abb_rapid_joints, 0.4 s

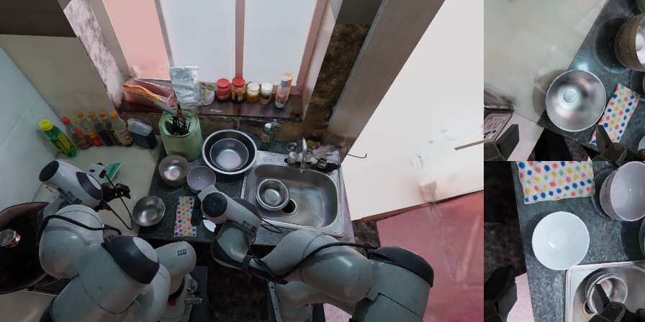R joints 41 -38 21 -164 -4 136 -21, 221 44 225, 29 -2 -96, 95 -14 29, 88. L joints 22 -29 26 -157 -3 127 17, 281 464 212, 16 -21 -96, 46 -85 26, 88. Camera -168 -5 1225, 54 -2 -84, 0 -100 3
T_ROB_R: MoveAbsJ [41.2,-38.1,20.5,-164.4,-4.0,135.6,-20.9], vmax, fine, tool0;
T_ROB_R: g_MoveTo 87.6;
T_ROB_L: MoveAbsJ [21.9,-29.2,26.0,-157.0,-3.0,127.4,17.3], vmax, fine, tool0;
T_ROB_L: g_MoveTo 87.8;

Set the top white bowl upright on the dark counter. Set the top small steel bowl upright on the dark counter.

T_ROB_R: MoveAbsJ [42.9,-37.2,18.8,-164.2,-1.4,134.6,-23.6], vmax, fine, tool0;
T_ROB_L: MoveAbsJ [22.5,-27.8,24.7,-155.7,-1.1,126.1,14.3], vmax, fine, tool0;
